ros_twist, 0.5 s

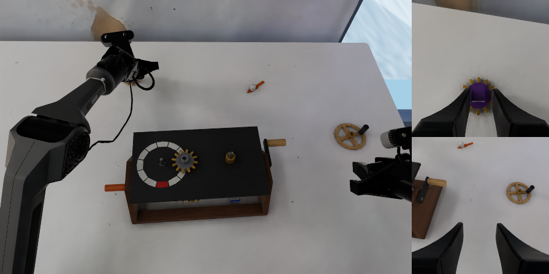R 237 -313 197, 65 14 -75, 20 -98 0, 39. L 619 199 42, 63 11 -77, 18 -98 1, 26. Camera 2 4 683, 52 -3 -85, -2 -100 2

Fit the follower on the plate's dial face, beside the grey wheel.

right_twist: {linear: {x: 0.000, y: 0.000, z: 0.000}, angular: {x: 0.00, y: 0.00, z: 0.00}}
right_gripper: {position: 0.040}
left_twist: {linear: {x: -0.001, y: -0.006, z: 0.036}, angular: {x: 0.00, y: -0.01, z: -0.01}}
left_gripper: {position: 0.006}
